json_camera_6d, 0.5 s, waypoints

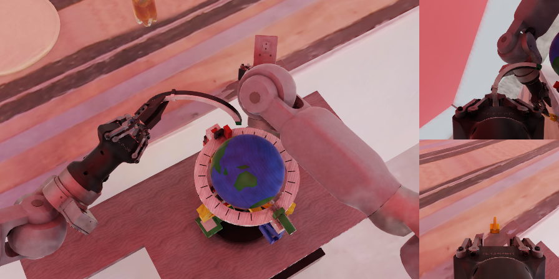R 114 -162 1009, 8 -29 95, 100 7 -7, 42. L -80 -64 753, 71 -70 5, 48 54 69, 10. Camera 882, 0 -46 -89
{"right": {"position": [0.114, -0.162, 1.009], "rotation": [0.045, -0.955, -0.294, 0.996, 0.068, -0.066], "gripper": 0.042}, "left": {"position": [-0.080, -0.064, 0.753], "rotation": [0.514, 0.460, -0.724, 0.484, 0.541, 0.687], "gripper": 0.010}}

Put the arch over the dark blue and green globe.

{"right": {"position": [0.114, -0.162, 1.009], "rotation": [0.045, -0.955, -0.293, 0.996, 0.067, -0.065], "gripper": 0.042}, "left": {"position": [-0.080, -0.071, 0.750], "rotation": [0.429, 0.792, -0.434, 0.170, 0.401, 0.900], "gripper": 0.000}}
